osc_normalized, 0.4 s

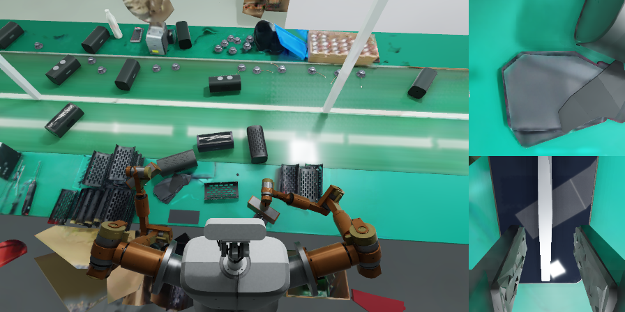R 241 -132 72, 0 0 -100, 58 81 0, 22. L 425 454 131, 27 0 -96, 62 -77 18, 84. Camera -94 -7 1410, 46 1 -89, 0 -100 -1

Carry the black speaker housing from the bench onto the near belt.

[0.253, 0.359, -0.034, 0.223, -0.059, -0.410, 0.49, 0.000, 0.000, 0.000, 0.000, 0.000, 0.000, -1.00]
